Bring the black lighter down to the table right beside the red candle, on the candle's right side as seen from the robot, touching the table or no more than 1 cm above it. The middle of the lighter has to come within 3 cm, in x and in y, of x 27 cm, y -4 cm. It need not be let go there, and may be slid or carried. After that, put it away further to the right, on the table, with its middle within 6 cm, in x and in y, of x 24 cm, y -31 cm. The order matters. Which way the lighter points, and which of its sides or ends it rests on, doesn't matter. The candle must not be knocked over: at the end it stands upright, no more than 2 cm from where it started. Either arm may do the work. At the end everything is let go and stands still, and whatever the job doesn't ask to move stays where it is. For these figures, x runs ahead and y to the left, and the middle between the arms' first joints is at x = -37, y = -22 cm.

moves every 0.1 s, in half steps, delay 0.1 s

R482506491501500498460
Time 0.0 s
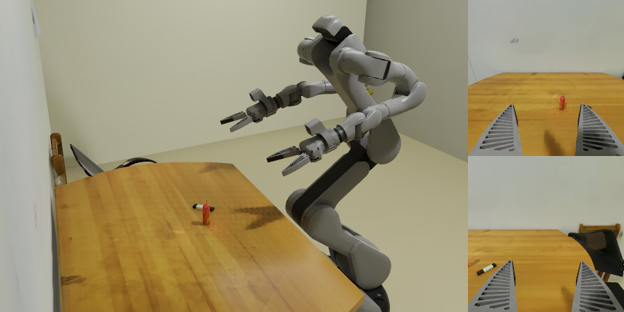C520 R492656761412534468466501594119e650610798 L537657642412535469467498594119e684607712

R464512481501500496460
R452514463501500496468
R448516449501502496493
R450516446502502494500
R459520443504500495500
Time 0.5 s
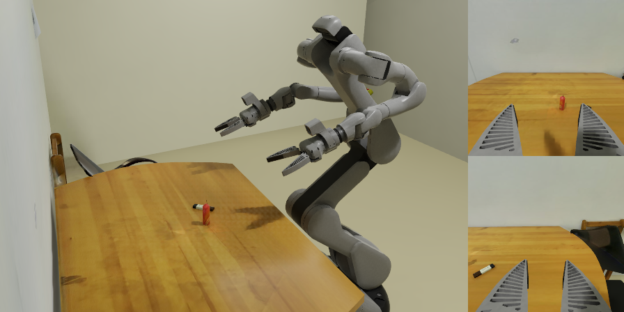C520 R484661754413539469467502594068e641624796 L537657642412535469467498594119e684607712

R468520437504500495500
R474522437503500492500
R478522437503502492500
R483522434505502493500
R485522435503502492500
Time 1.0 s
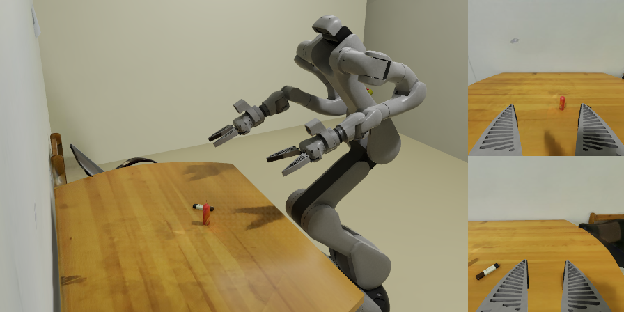C520 R478668738416546471468501595068e628638788 L537657642412535469467498594119e684607712

R489522436503502491500
R493524436503502491500
R496522435503502491500
R498524435503502491500
R499524434503502491500
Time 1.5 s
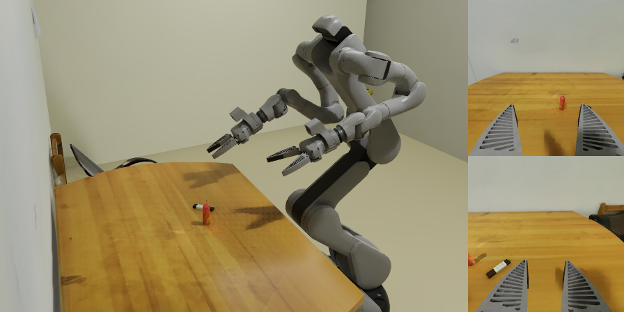C520 R478675721420554473469501595068e618644776 L537657642412535469467498594119e684607712

R500524434503502491500
R503524433503502491500
R505524434503502491500
R507526434503502491500
R507526433503502491500
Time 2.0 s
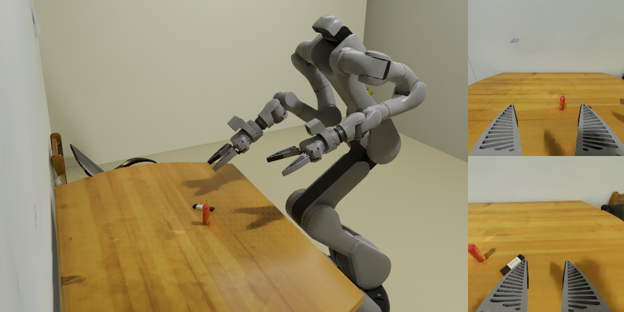C520 R479682704425562476470501595068e613643762 L537657642412535469467498594119e684607712

R510526431503502491500e473492458
R507524433503502492500e471496464
R505526434503502492500
R506526432500502494500
R508522437500500494500e474494471
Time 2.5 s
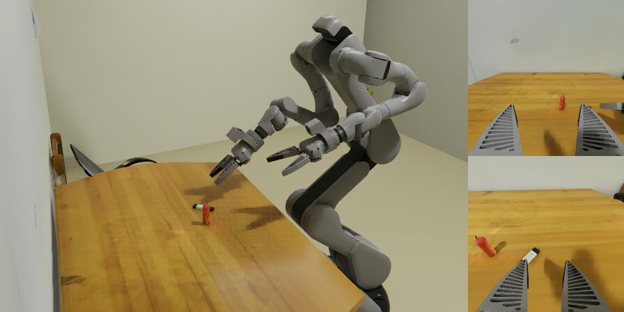C520 R482690689430568480472500596068e608640752 L537657642412535469467498594119e684607712

R505514457e472504488
R496508471503500499500
R497512473
R498512471
R497510478499502497500e479508499
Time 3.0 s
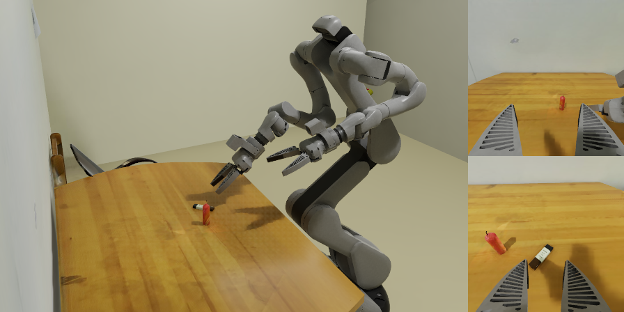C520 R483695680432571481472499596068e603639747 L537657642412535469467498594119e684607712

R498508482e478508501
R492504493
R495504496
R495506496
R493508495
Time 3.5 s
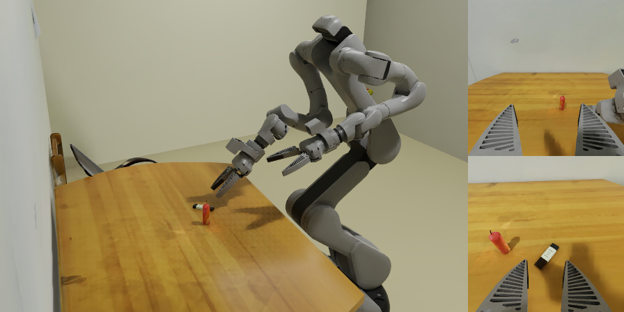C520 R483697676433572481473500596068e600640747 L537657642412535469467498594119e684607712

R493508495
R493508495501500498500e482508502
R495506496e484508503
R490500505
R497500503
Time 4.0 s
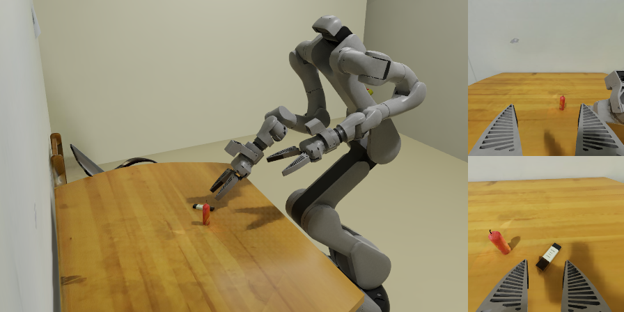C520 R483699674434572481473500596068e598641747 L537657642412535469467498594119e684607712

hold
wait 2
R486516497500506500500
R475528493500510500500
R472524488499510502500
R476516489499506502500
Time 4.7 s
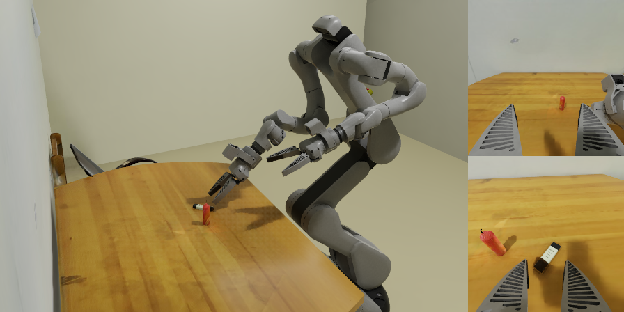C520 R480703674433573484476500597068e596640745 L537657642412535469467498594119e684607712

R481514493
R485512495
R488510493
R489508494500502500500e481508506
R491508495e481510506
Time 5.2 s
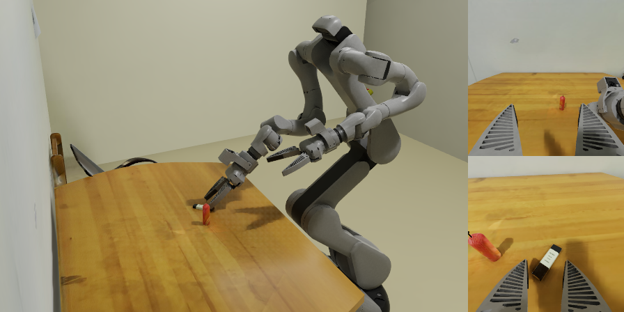C520 R476707673433573486479500598068e592640744 L537657642412535469467498594119e684607712

R488504498
R491504495
R493506495
R495502496
R497500497
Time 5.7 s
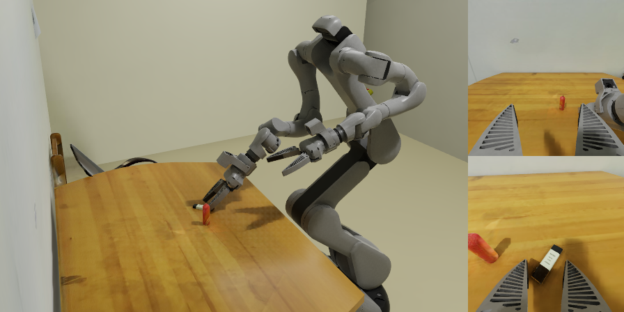C520 R475709673433573486479499598068e590641744 L537657642412535469467498594119e684607712

R498500495
R499500497
hold
hold
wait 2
R501500498498500499460
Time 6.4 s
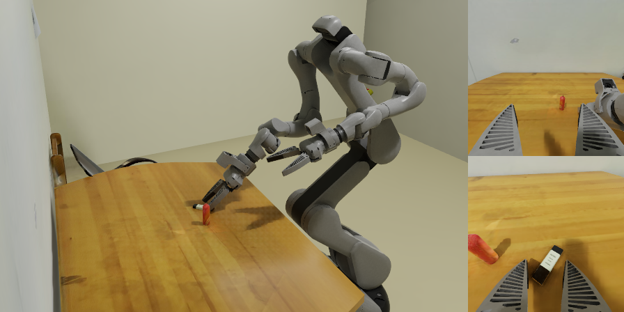C520 R474709672432572486479499598068e589641744 L537657642412535469467498594119e684607712

R501502496498500499460
R501502498500500500463
R503504499500500500486
R503504499500500500490
R503504499502500501491
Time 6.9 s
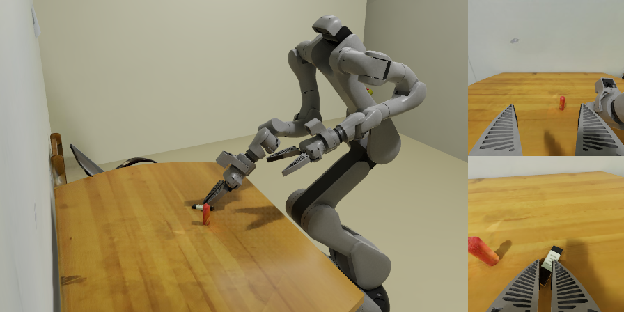C520 R474709672432572486480501598022e589641744 L537657642412535469467498594119e684607712

R504504499502500501491
R504504499
R499492497503494499490
R492480493503488499490
R480472484500476500490
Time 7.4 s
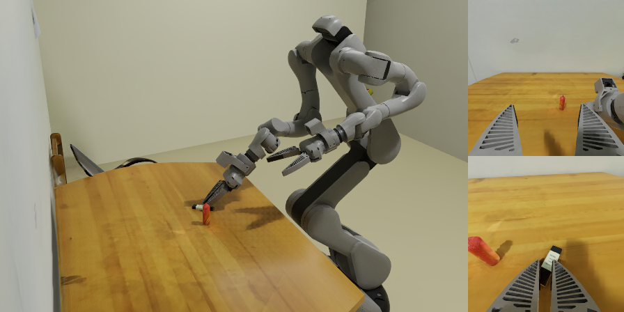C520 R474708671433572485478500597021e588642745 L537657642412535469467498594119e684607712

R471472479500466500490
R469478480502462501490
R467480480501462503490e415530546
R468484482503464503490e409526552
R465486485504464506490
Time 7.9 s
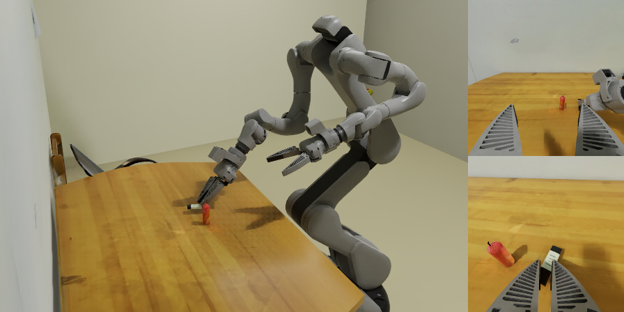C520 R469703665441573464450502587021e574647752 L537657642412535469467498594119e684607712

R469490480503462503490
R472494483503462503490
R472496483503464503490
R472498483503464503490
R469498480501464503490
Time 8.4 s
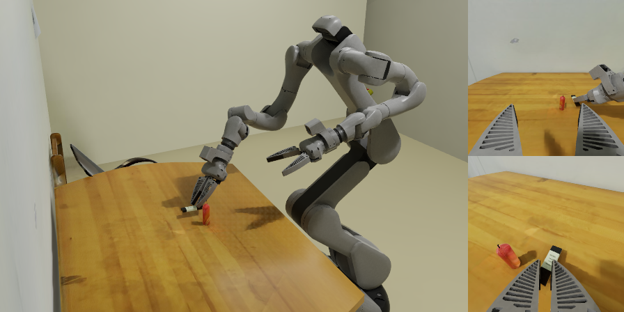C520 R465702658456572447424501565020e552648764 L537657642412535469467498594119e684607712

R466498481501464503490
R467500480501464503490
R466498477501466504490
R465500474502466505490
R469502469501468504490
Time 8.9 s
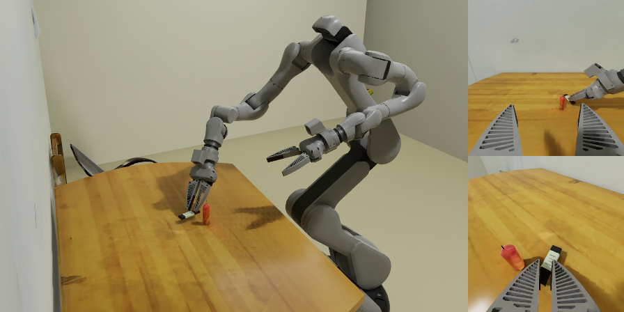C520 R463704651476572435407502536020e532640770 L537657642412535469467498594119e684607712

R471496481501480504490
R481498482501490504490
R496506477499492502505
R500508477499492502500
R498506482501494503500
